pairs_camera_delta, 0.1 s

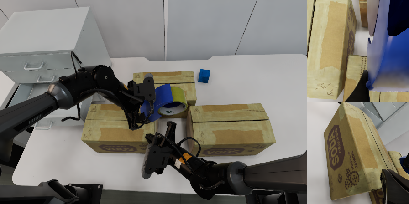R -11 113 539, -62 -29 73, 24 -96 -18, 0. L -26 34 552, 48 41 77, 10 85 -51, 58. Camera 705, -8 -53 -84

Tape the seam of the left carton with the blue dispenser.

R: position x=-3 y=+0 z=+1 rotation rx=-0.5 ry=-0.3 rz=-0.3 | L: position x=-80 y=-2 z=+3 rotation rx=-2.3 ry=-9.5 rz=-15.7 grip=-41
